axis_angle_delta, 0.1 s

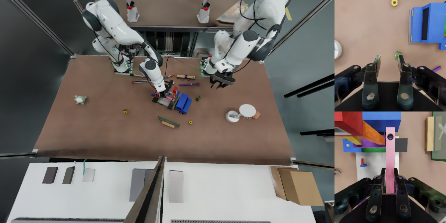R 445 -2 198, 10 24 -97, 91 -41 0, 18. L 452 368 365, 19 -8 -98, -42 -91 0, 32. Camera 877 25 1053, -31 0 -95, -2 100 0

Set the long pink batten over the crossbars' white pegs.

right position: -0.1 -0.2 -0.3; rotation: 0.45 -0.68 0.58 0.5; gripper: 0.0
left position: 0.0 0.0 0.0
